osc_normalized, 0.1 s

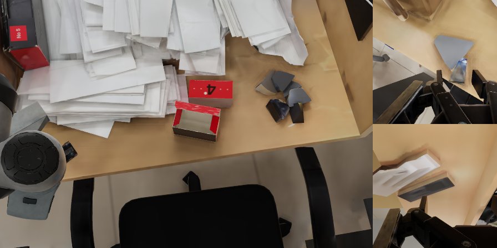R 353 -506 403, 51 -1 -86, -1 100 -2, 87. L 223 300 41, 20 30 -93, 50 -85 -17, 46. Camera 6 -11 861, 32 0 -95, -13 -99 -5

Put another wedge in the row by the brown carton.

[0.000, 0.000, 0.000, 0.000, 0.000, 0.000, -1.00, 0.000, 0.000, 0.000, 0.000, 0.000, 0.000, -0.02]
